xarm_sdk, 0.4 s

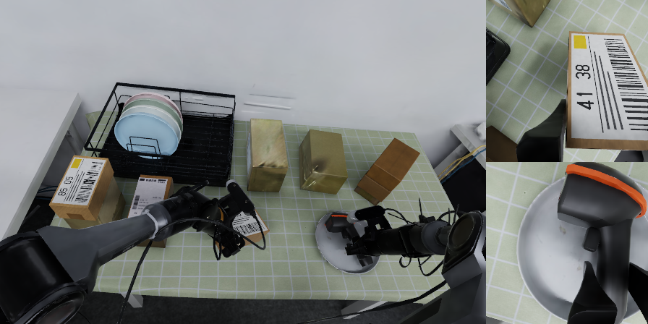R 254 -421 36, 31 7 -95, 19 -98 -2, 39. L 292 -63 102, 18 -34 -92, -90 -44 -1, 82. Camera 0 4 765, 60 -16 -79, -12 -99 11
right.set_servo_cartesian([254.3, -421.2, 36.5, -179.1, -18.3, 10.4])
right.set_gripper_position(335)
left.set_servo_cartesian([291.6, -63.5, 102.3, -179.2, -22.5, -64.5])
left.set_gripper_position(700)

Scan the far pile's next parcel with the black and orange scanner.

right.set_servo_cartesian([267.7, -401.0, 86.4, -187.2, -22.8, 17.7])
right.set_gripper_position(0)
left.set_servo_cartesian([291.7, -63.5, 102.4, -179.2, -22.5, -64.5])
left.set_gripper_position(355)
